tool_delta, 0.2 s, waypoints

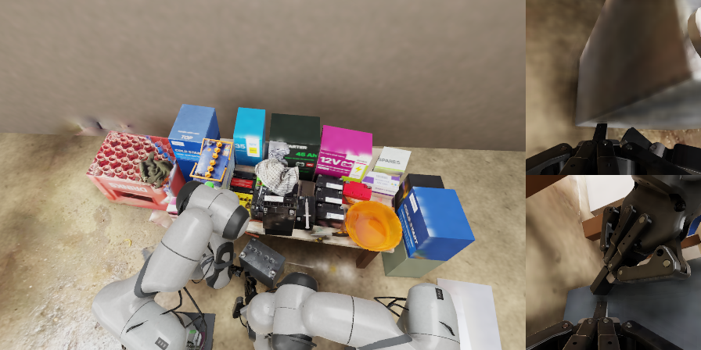R -87 1419 386, -26 25 93, 26 -91 31, 0. L -116 1420 411, 58 79 21, 76 -43 -49, 0. Camera 1490, -1 83 55, 100 1 0

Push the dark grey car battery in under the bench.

R486496516500498504499 L515501502501507497500
